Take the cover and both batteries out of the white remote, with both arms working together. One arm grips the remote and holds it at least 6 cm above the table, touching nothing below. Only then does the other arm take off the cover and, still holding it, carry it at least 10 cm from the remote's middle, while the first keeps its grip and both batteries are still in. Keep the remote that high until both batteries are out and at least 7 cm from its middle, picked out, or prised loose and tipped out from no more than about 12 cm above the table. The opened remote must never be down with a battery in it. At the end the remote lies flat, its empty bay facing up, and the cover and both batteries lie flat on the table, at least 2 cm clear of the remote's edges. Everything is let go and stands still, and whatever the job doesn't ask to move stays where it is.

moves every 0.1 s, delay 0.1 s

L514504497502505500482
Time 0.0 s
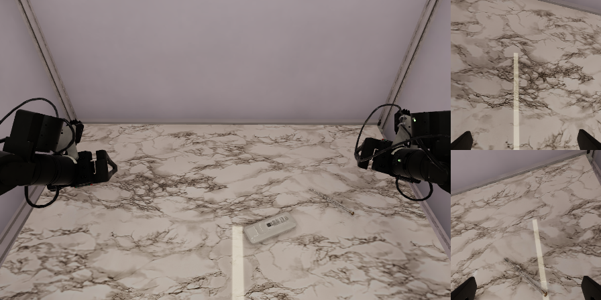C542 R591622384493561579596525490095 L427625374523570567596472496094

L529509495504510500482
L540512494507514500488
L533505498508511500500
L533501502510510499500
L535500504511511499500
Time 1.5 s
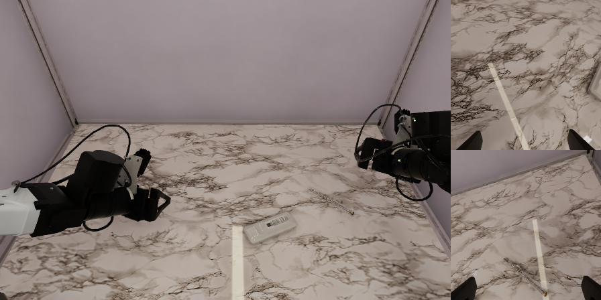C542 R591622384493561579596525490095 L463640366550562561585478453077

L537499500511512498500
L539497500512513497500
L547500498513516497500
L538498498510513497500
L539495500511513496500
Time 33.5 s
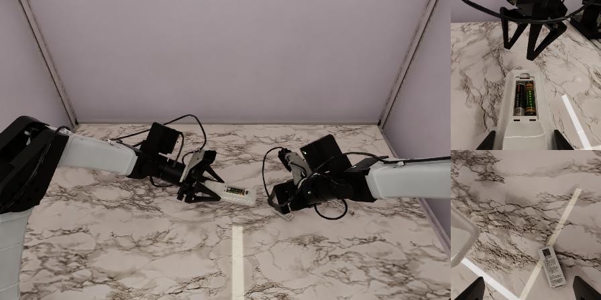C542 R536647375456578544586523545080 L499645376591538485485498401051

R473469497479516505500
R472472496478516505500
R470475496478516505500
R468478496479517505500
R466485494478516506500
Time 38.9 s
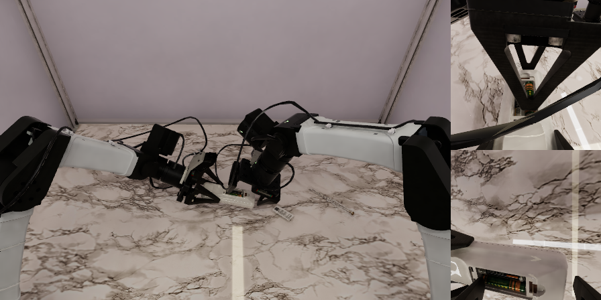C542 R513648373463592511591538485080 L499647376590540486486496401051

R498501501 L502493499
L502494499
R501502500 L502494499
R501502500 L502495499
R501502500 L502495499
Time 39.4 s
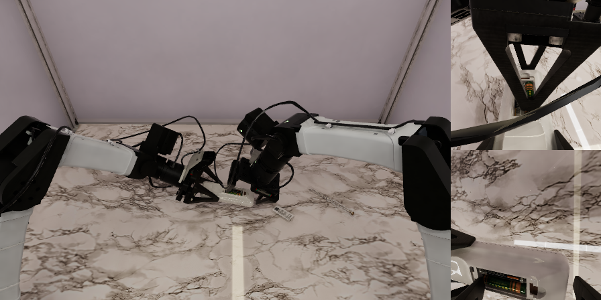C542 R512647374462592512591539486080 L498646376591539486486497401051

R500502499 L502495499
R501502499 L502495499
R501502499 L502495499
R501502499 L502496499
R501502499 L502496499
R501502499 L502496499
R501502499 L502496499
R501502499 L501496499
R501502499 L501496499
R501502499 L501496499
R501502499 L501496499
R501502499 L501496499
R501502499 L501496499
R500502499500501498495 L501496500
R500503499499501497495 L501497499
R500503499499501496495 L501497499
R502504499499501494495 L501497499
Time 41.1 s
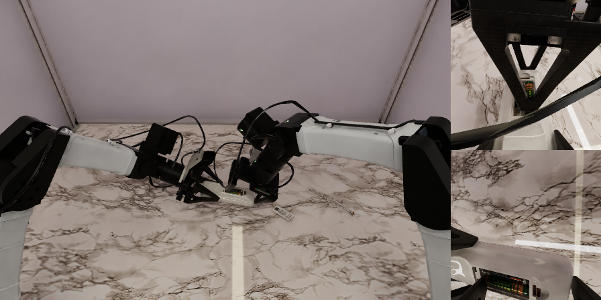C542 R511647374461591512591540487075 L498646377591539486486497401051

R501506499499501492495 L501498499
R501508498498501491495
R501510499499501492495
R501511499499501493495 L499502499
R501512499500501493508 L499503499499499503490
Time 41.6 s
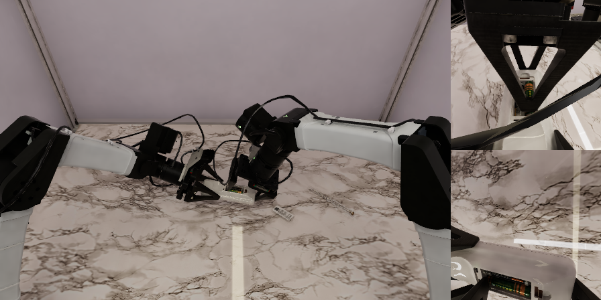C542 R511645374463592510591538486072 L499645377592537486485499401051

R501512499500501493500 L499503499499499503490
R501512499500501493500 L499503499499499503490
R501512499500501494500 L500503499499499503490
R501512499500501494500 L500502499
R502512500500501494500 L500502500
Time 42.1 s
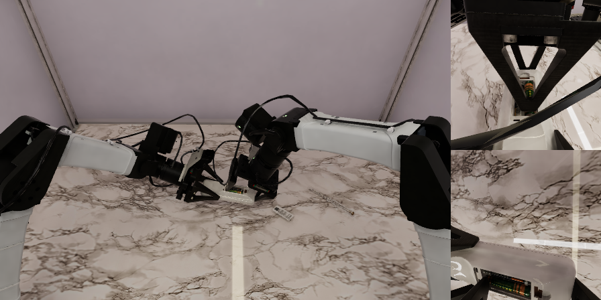C542 R511645374463592510591538486072 L499645376592537485485498401051

R502512500501501494500 L500502500
R502512500501501494500 L500502501
R502512501501501493500 L501502501
R503512501501501493500 L501502501
R503512501501501493500 L501502501
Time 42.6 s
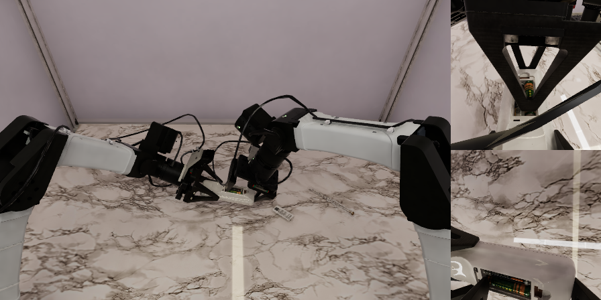C542 R511645374463592510591538486072 L498645376591538485485497401051

R502511502501501494500 L500501502
R502510502502501494500 L500500503
R502510502502501494500 L500500503
R502509502502501495500 L500499503
R502509502501501495500 L500499503
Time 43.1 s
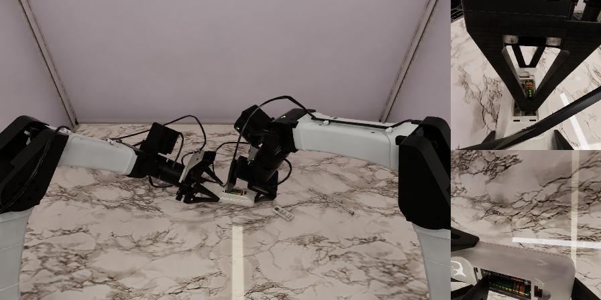C542 R511646373464593509592537486072 L498646376591540485485496401051

R502509502501501495500 L500498503
R502509502501501495500 L500498503
R502509502501501495500 L501498503
R502509502501501495500 L501499502
R502509502501501495500 L501498502
R502509502501501495500 L501499502
R502509502501501495500 L500499502
R503504501500501497514 L500499502
R503498501500502499509
R503492500499502501505
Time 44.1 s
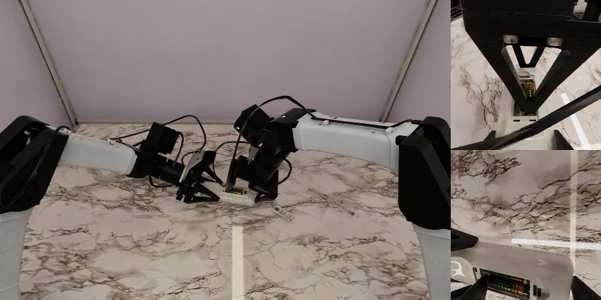C542 R512646374465593510592536486079 L498646376591540486486497401051

R502486499498501503500
R502487499498501503500
R502487499498501503500
R502488498498501502500
R502488498
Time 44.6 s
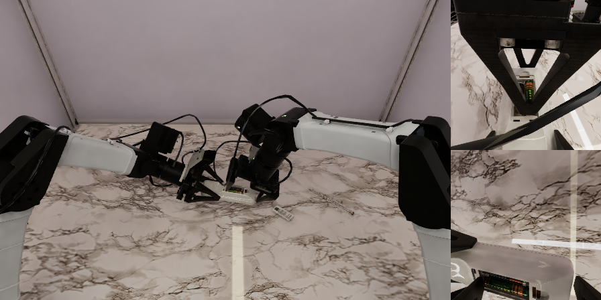C542 R512646374465593510592536486081 L499645376591539486486499401051

R502488498
R502488498
R501490498 L499502499
R501491498 L499503499
R500493498 L498504499
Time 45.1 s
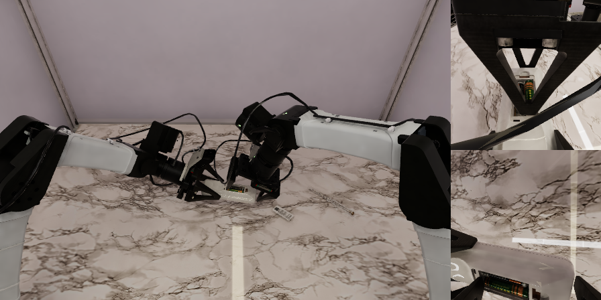C542 R512644374465593509592536485081 L499644376591538485484499401051

R500494499 L498506500
R500495500 L497507501499498502490
R499496501 L497507501499498502490
R499496501 L497507501499498503490
R499497501 L497508501498498503490
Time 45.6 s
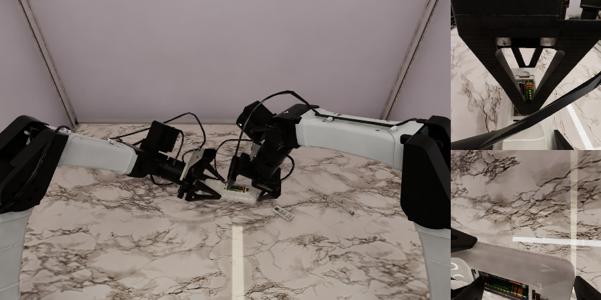C542 R513644373465593509592536484081 L500643376592536485483500401051

R499497501 L497508501498498503490
R499497501 L497507501498498503490
R499497501 L497507500498498503490
R499497501 L497507501498498503490
R499497501 L497507500498498503490
R499497501 L497507500498498503490
R499497501 L497507500498498502490
R499500502 L497507500498498502490
R498503502 L497507500498498502490
R498505502 L498507499
R497508502 L498506498
R497511503 L498505497
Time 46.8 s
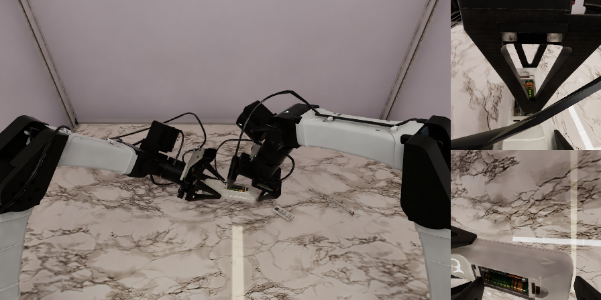C542 R513644373465593509592536484081 L499644377592538486485499401051

R497513503 L498504497
R498513503 L499501498
R499514502
R499513501
R499513501
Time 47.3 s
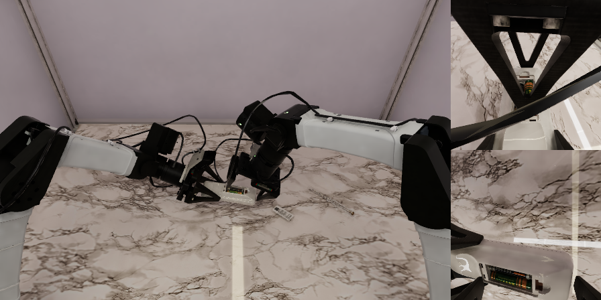C542 R512644374464593510591537485081 L499645376591538486486498401051

R500513500
R500512501
R500511500
R499508501
R499507501
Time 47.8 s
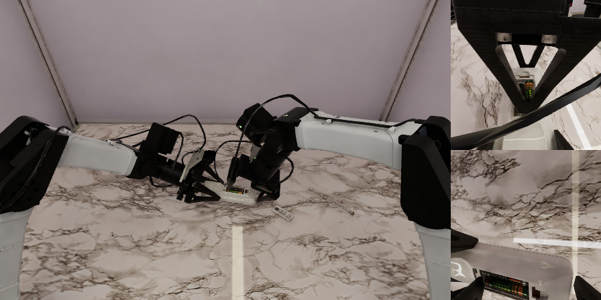C542 R512645374464593510591538485081 L499645376591538486486498401051

R500506500
R500506500
R501506499
R501505499
R501505499
R501504499
R501503499
R501503499
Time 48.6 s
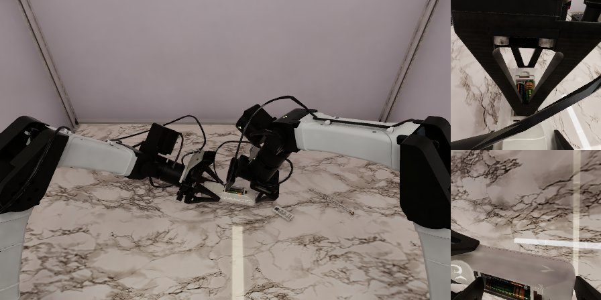C542 R512646374463592510591538485081 L499645376591539486486497401051

R501503499 L501498501
R501502499 L501498501
R501502499 L501498501
R501502499 L501498501
R501502500 L501498501
R501502500 L501498501
R501502500 L501498501
L501498501
L502497501
L502498501
L502497501
R501501498 L501497502
R502502496 L501497502
R502501496 L501498501
R503502497 L502498501
R503501496 L501498501
R503502497 L501498501
R503502497 L501498501
R503502497 L502498501
R503502496 L501498501
R503501496 L501497501
R504500495 L501497501
R504500495 L502497500
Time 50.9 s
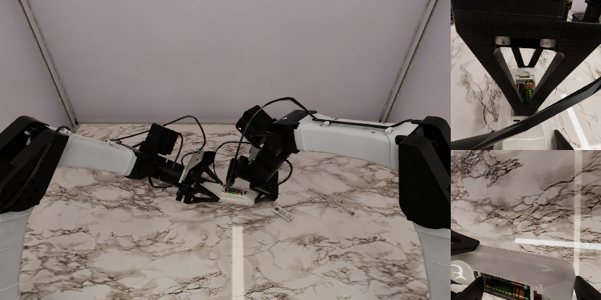C542 R511647374462592510591539485081 L498646376591539486486497401051

R504500495 L502497501
R504500495 L501497501
R504500495 L501497501
R504500496 L501497501
R503500497 L502497501
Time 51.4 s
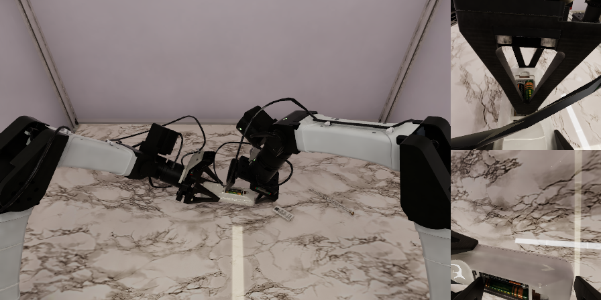C542 R511647374462592510591539484081 L498646376591539486486497401051

R502500497 L501497500
R502500497 L501497500
R501500497 L501498500
R501501497
R501501497
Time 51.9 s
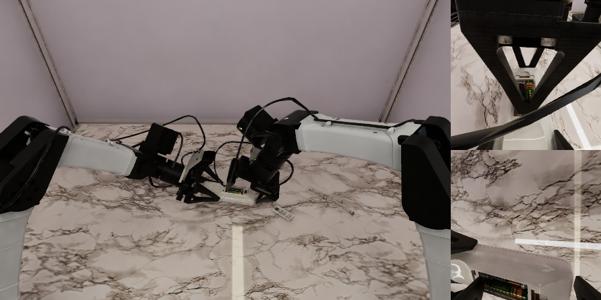C542 R512646374462592510591539484081 L499645376591539486486498401051

R501501498
R501501498500500498495
R500501498500500497495
R500501499501500496495
R501501500501501495495
R500501502502501494495
R499502503502501494495
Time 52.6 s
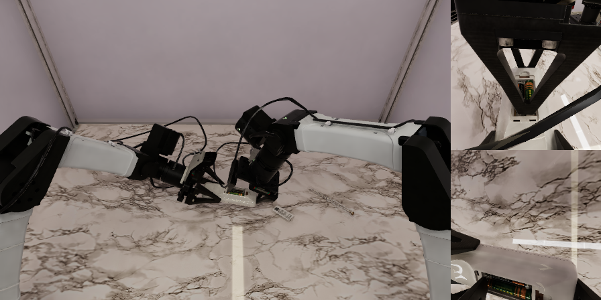C542 R512646373465593511592537485074 L499645375591538485485498401051

R499504503502501494495
R498507503502501494495 L498503501
R497509503502501493508 L498504501499498503490
R497510504502501493500 L498505501499498503490
R497511504501500494500 L498505501499498503490
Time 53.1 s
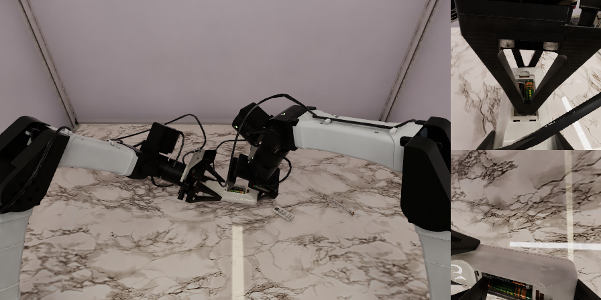C542 R512644373469594513593533484074 L500644375592536484483499401051

R497511504501500495500 L498505501499498503490
R497512504501500496500 L498505501499498503490
R498512504501500497500 L498505501499498503490
R498511503 L499504501
R499509503 L500502501
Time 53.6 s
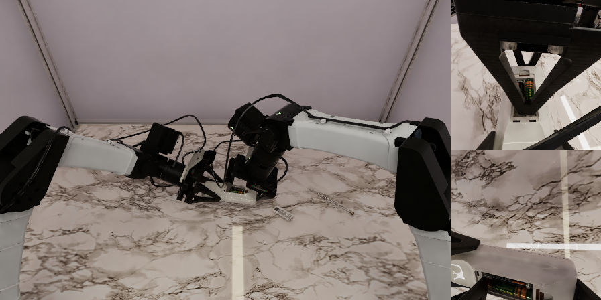C542 R512644373472595513594530484074 L499644375591537484484498401051

R499509503 L500502501
R499508503 L499501502
R500507503
R500505502 L500498501
R501505502 L501498500
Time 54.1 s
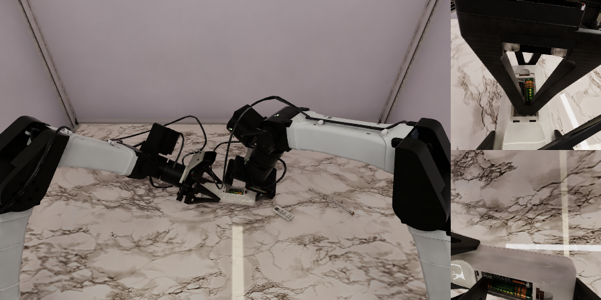C542 R511645374472595514594530485074 L499646375591539485485496401051

R501505502 L501498500
R501505502 L501498501
R501505501 L501498501
R501505501 L501498500
R501505501 L501497500
R501504501 L501497500
R501504501 L500498501
R501504501 L500498500
R501504501 L500498500
R501505501 L501498500
R501501501499501501505 L501498500
R501497500500501503500 L500498500
R501493500500501505500 L500498500
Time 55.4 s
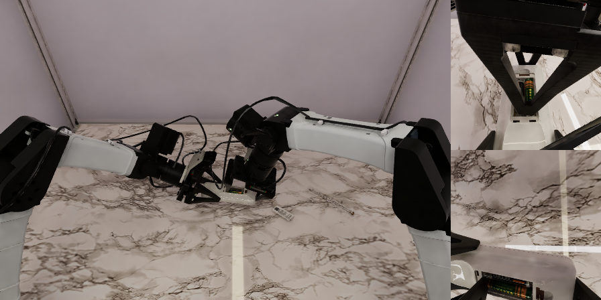C542 R512645374473595515594529485074 L499646376591539486486497401051

R501489499500500507500 L501498499
R501485499500500508500 L501498499
R500481499500500510500 L500498499
R499478500500500511500 L499498499
R498475500500500512500 L498498500
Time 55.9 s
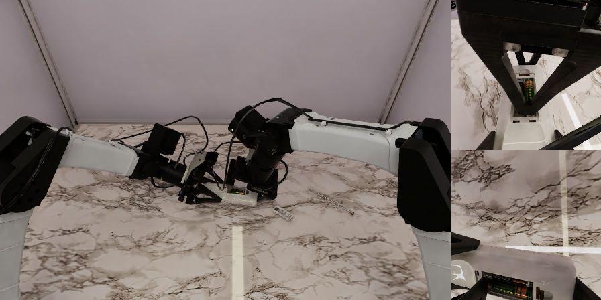C542 R512645374472595516594530485074 L500646375591540486486498401051

R498471500500500512500 L497499500
R497468500500499513500 L497499500
R497465499500499514500 L497500500
R497462498500499514500 L497501499
R496463498500498514500 L496501500
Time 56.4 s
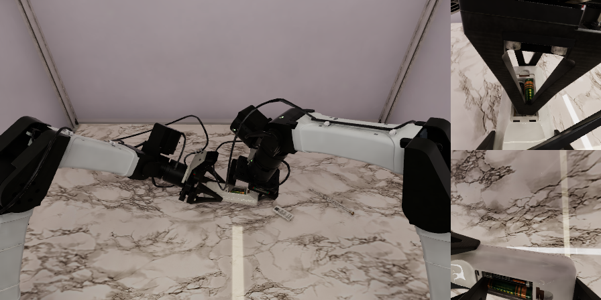C542 R513644373472594517594531485074 L500645375591538486485499401051

R495464498500498514500 L496503500
R495465498500498514500 L496504500
R495465499500498514500 L496504500
R495465499500498513500 L496504500
R495466499500498513500 L496504500
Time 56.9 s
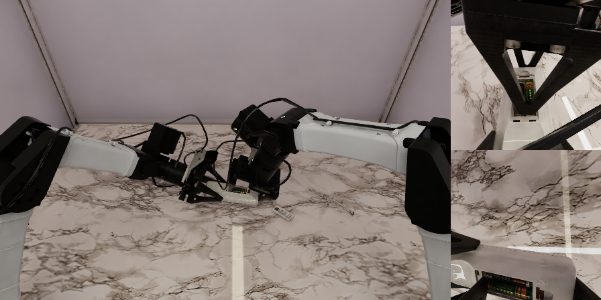C542 R513644373471594517594532484074 L501644375592537485484499401051

R495467499500498512500 L496506501
R495470500501498511500 L496508501499499503490
R495475500501498509500 L496513501498499504490
R495481501502498507500 L496517501497498505490
R494486500502498505500 L495521501496497505490
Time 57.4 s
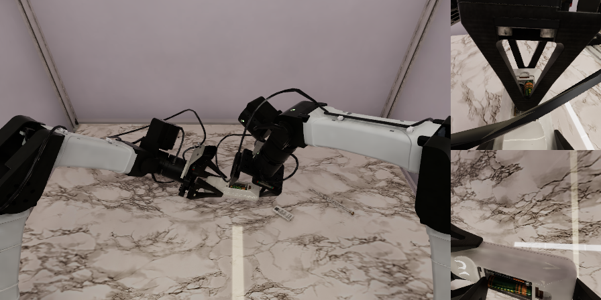C542 R513639373464592515591538484074 L501639375593534484482502402051

R494489500502498504500 L495522501496497506490
R494489501503498503500 L495522501496497506490
R494490501503498503500 L495522501496497506490
R494490501503498503500 L495522501496497506490
R494491501502498503500 L495523501496496506490
R494492501502498503500 L495524501495496507490
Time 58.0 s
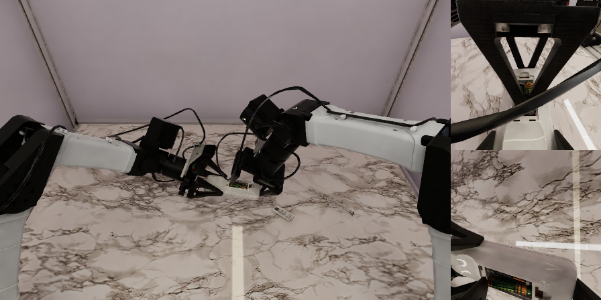C542 R514638373463592515591539484074 L501639375593533483481503402051

R495493501502498503500 L495525501495496507490
R495494501502498502500 L495525501495496507490
R495494502502499502500 L495526501494496507490
R495495502 L495526500494496508490
R497497503 L495527500494496508490
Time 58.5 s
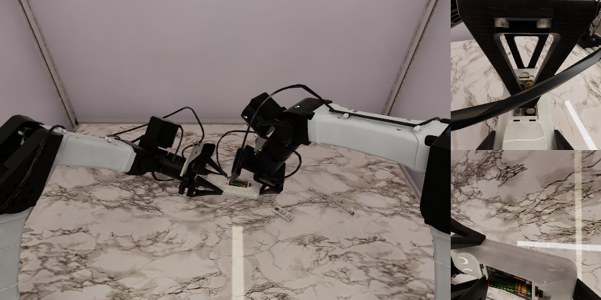C542 R513636373461591515590541484075 L501637375593531483481505402051

R498501502 L497529499494496509490
R498502503501501500505 L498528498494496509490
R500511506500504497505 L505518489496501504490
R502523506498505494500 L508505486498504500490
R503526505497505494506 L509495488501504497490
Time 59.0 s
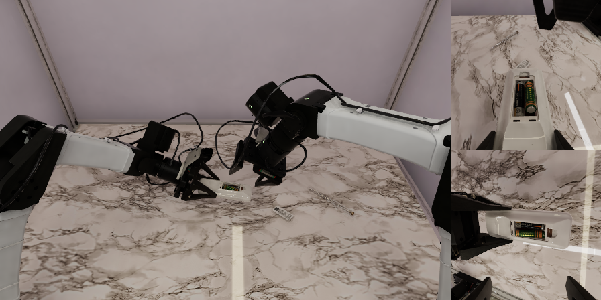C542 R512629372455588516588547490066 L496646379591541489489497401051

R503525504497504494500 L509492492501504496490
R503520504498504495500 L506492496501503496490
R503512503499503497500 L503490500502502496490
R502504501 L502491501501502496490
R502501500 L501492500501501497490
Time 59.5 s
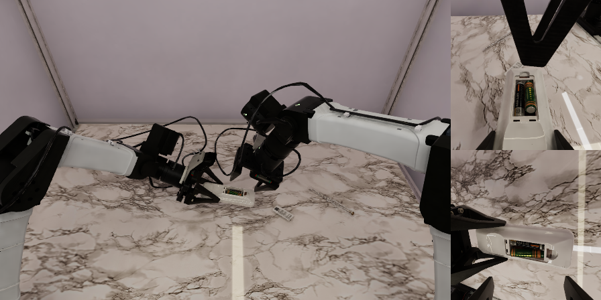C542 R512635373460590516590542486063 L499646376591540487486497401051

R502501499 L501494500
R502501498 L500496500
R502501498 L500497500
R502501498 L499498500
R501501498
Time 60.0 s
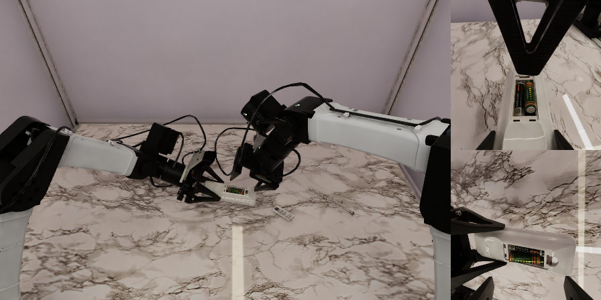C542 R512635374460590516590542486063 L499645376591538486485499401051

hold
hold
hold
R500498500
R500494500501497501490
R499490500503495501490
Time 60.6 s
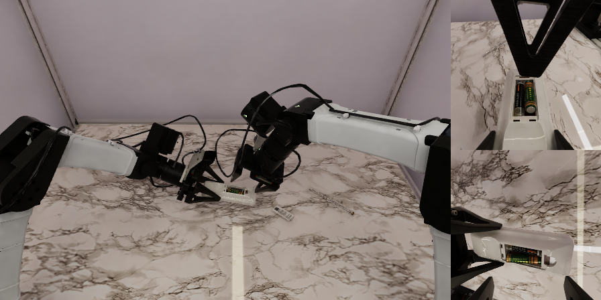C542 R512636373460591515590542486062 L499645376591538486485498401051

R499489500507487502463
R498488500511481503469
R497487501514476505480
R497485502516474506500
R495483504517472507500
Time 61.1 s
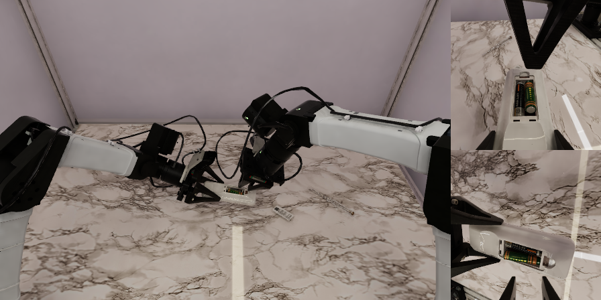C542 R512637372458590515591542502023 L499645376591538486485498401051

R493482505518471508500
R494484506518471508500
R495485506518471508500
R495484505518471508500
R494483505518471508500
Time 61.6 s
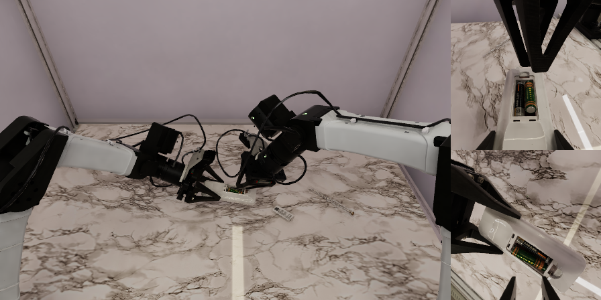C542 R511636372449585514583543536023 L499645376591538486485499401051

R493483504518471509500
R493483504518470509500
R494485503518470509500
R494486503518470509500
R494489502518470508500
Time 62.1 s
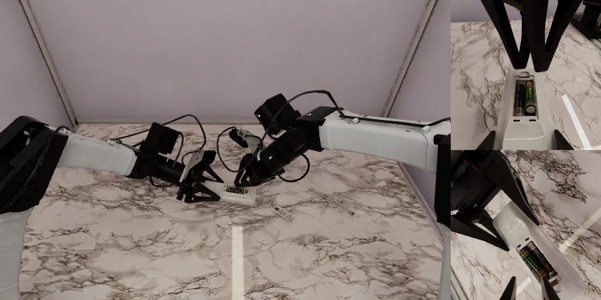C542 R509635373440580511564539566023 L499645376591538486485498401051

R494492501517470508500
R494496500517470507500
R495499501516470507500
R494504502513475506500
R494508502510479506500
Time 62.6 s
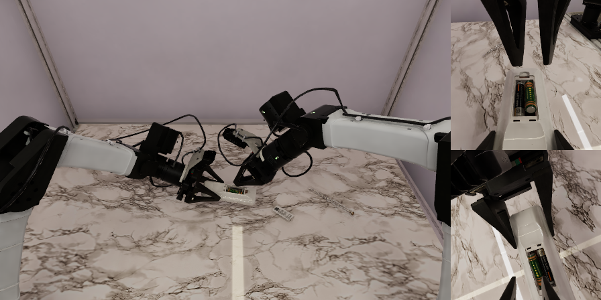C542 R508633373434575505537528589023 L499645376591538486485498401051

R493508503508483505500
R493506503508485506500
R493507503507486505500
R495505503505489505500
R496504503503492504500
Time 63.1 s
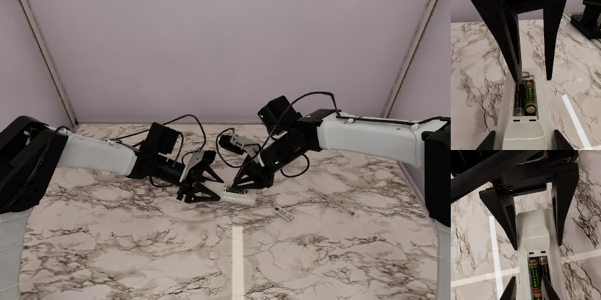C542 R506636373431573500521519596023 L499645376591538486485498401051

R498502503501495504500
R498501503500496503500
R499502503499497503500
R499502503499497503500
R499501503499498502500
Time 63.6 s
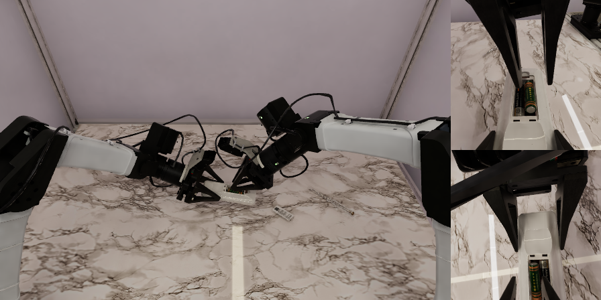C542 R506637373430572498516518597023 L499645376591538486485498401051

R498498502
R497496501
R497494501
R498495502
R499497501
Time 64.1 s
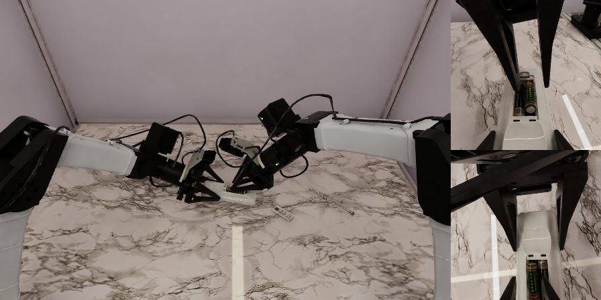C542 R506637373429570497514519597023 L499645376591538486485498401051

hold
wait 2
R498504500500500501500
R496507500500500502500
R494509501500500503500
R496510500
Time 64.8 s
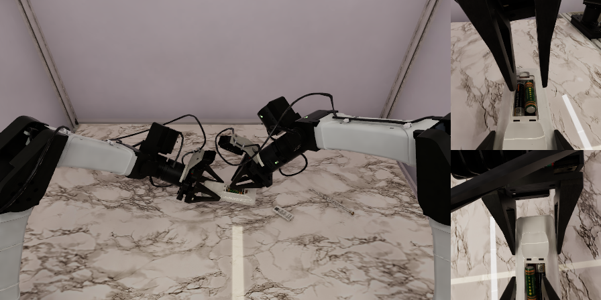C542 R505636374428569498514518597023 L499645376591538486485498401051

R496512499
R497515497497501502500
R496517497497501502500
R497517497496501502500
R498514497496501501500
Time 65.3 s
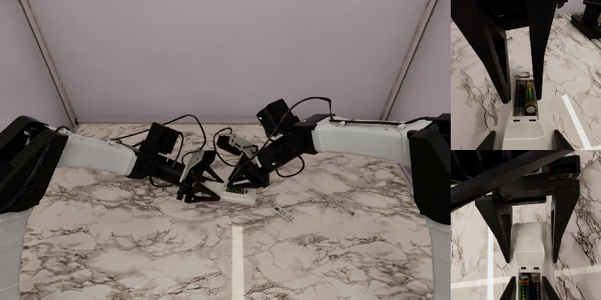C542 R503638376426567499513516598023 L499645376591538486485498401051

R500510496497501501500
R501508495497501500500
R502508495497501500500
R502508495497501500500
R502507496497501500500
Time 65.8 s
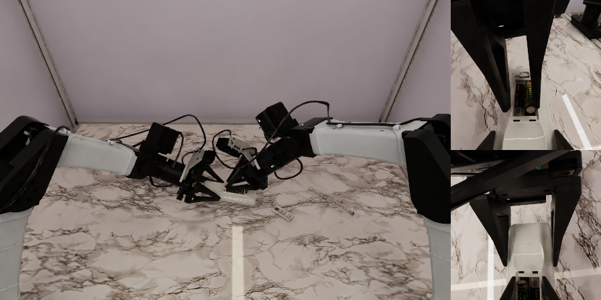C542 R503639376425566498512517598023 L499645376591538486485498401051

R502504497
R502503497 L501498501
R503503497 L501498501
R503503497 L501498501
R503502497 L502498501
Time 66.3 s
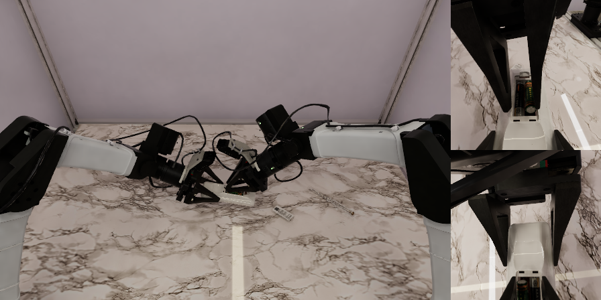C542 R502640376424565498513518597023 L499645375591539486486497401051

R503502497 L502497501
R503502498 L502497502
R503502498 L501497502
R503502498 L501497502
R503502498 L502497502
R502502497 L502497502
R502501497 L502497502
R502502498 L501497502
R502501499 L501497502
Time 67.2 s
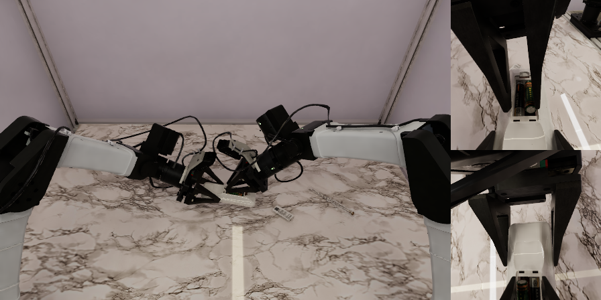C542 R503640375424565497513519597023 L499646375591539485485497401051

L501497502
R501501500500500499478 L501497502
R500502500500500499478 L501497502
R500502501501500499489 L501498501
R499501503501501499493 L500498501
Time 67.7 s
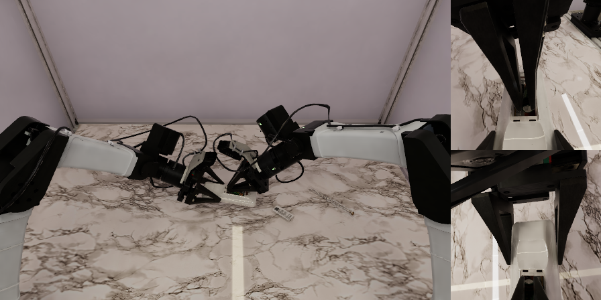C542 R503640374424565496513521597009 L499645375591539486485498401051

R499496503501501499493 L500498501
R498491503501501499493 L500498501
R497486503 L500498501
R496480503
R497475503
R498470503
R499465503503500502493 L498503500
